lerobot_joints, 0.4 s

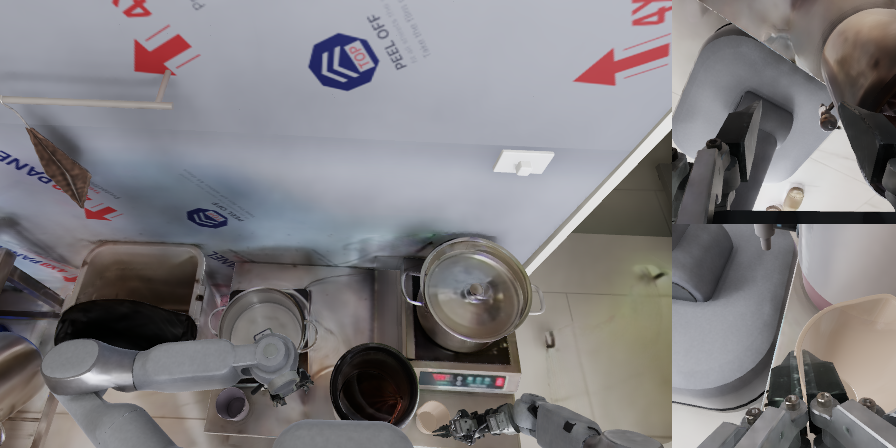R joints -28 23 -69 72 10 44 -25, 186 -286 116, -13 71 -69, 96 26 9, 6. L joints -11 -40 57 -135 -167 -23 -88, 228 109 398, -7 -7 -100, 53 -85 2, 52. Camera 57 13 1550, 50 1 -87, 4 -100 1
{"right_j1.pos": -27.7, "right_j2.pos": 23.0, "right_j3.pos": -69.1, "right_j4.pos": 72.3, "right_j5.pos": 9.9, "right_j6.pos": 44.1, "right_j7.pos": -25.5, "right_grip.pos": 7, "left_j1.pos": -10.9, "left_j2.pos": -39.5, "left_j3.pos": 57.5, "left_j4.pos": -135.1, "left_j5.pos": -166.6, "left_j6.pos": -22.8, "left_j7.pos": -87.6, "left_grip.pos": 59}

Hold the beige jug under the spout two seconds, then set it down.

{"right_j1.pos": -27.6, "right_j2.pos": 23.1, "right_j3.pos": -69.1, "right_j4.pos": 72.1, "right_j5.pos": 10.0, "right_j6.pos": 44.2, "right_j7.pos": -25.6, "right_grip.pos": 36, "left_j1.pos": -10.9, "left_j2.pos": -39.5, "left_j3.pos": 57.5, "left_j4.pos": -135.1, "left_j5.pos": -166.6, "left_j6.pos": -22.8, "left_j7.pos": -87.6, "left_grip.pos": 60}
